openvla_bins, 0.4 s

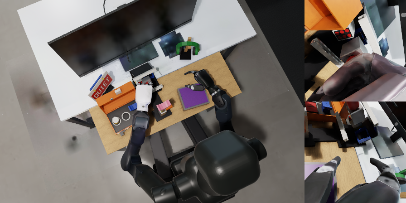R 181 -115 1347, -84 -4 54, -11 -97 -23, 53, tips 17 83 173, 17 151 187, 0 92 117, -19 97 120, -36 104 117. L -20 -77 1331, 12 -44 89, 11 -89 -45, 33, tips -4 93 164, -3 145 176, 10 97 113, 24 100 112, 41 104 109. Camera 1456, 0 -20 -98

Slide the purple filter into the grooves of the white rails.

152 145 149 116 131 141 157 128 128 128 128 128 128 128 128 128 128 128 128 128 128 128 134 123 143 136 104 118 0 128 128 128 128 128 128 128 128 128 128 128 128 128 128 128
